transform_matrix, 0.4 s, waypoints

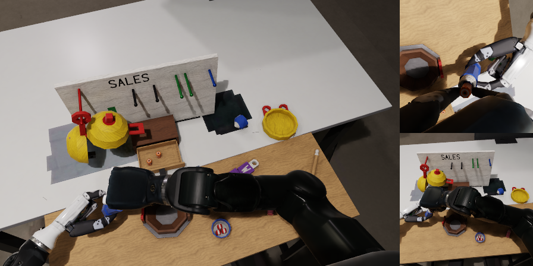R 396 177 187, 4 32 -95, 24 92 32, 11, tips -31 91 168, -32 129 175, -32 98 117, -52 101 114, -69 103 109. L 418 208 103, -9 -94 -32, 96 -17 23, 26, tips -7 88 173, -7 136 184, 6 98 122, 25 101 123, 44 103 122. Camera 141 72 862, 48 -13 -87, -25 -97 0
right matrix: -0.971 0.235 0.042 0.396 0.236 0.919 0.316 0.177 0.036 0.317 -0.948 0.187; gripper: 0.011; thumb: -0.031 0.091 0.168; index: -0.032 0.129 0.175; middle: -0.032 0.098 0.117; ring: -0.052 0.101 0.114; little: -0.069 0.103 0.109
left matrix: 0.276 0.957 -0.087 0.418 0.291 -0.169 -0.942 0.208 -0.916 0.235 -0.325 0.103; gripper: 0.026; thumb: -0.007 0.088 0.173; index: -0.007 0.136 0.184; middle: 0.006 0.098 0.122; ring: 0.025 0.101 0.123; little: 0.044 0.103 0.122

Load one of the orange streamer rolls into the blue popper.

right matrix: -0.969 0.244 0.041 0.395 0.245 0.918 0.311 0.175 0.038 0.312 -0.949 0.191; gripper: 0.026; thumb: -0.031 0.088 0.169; index: -0.032 0.132 0.176
left matrix: 0.284 0.955 -0.089 0.418 0.289 -0.174 -0.941 0.207 -0.914 0.242 -0.325 0.104; gripper: 0.000; thumb: -0.007 0.087 0.173; index: -0.007 0.135 0.184
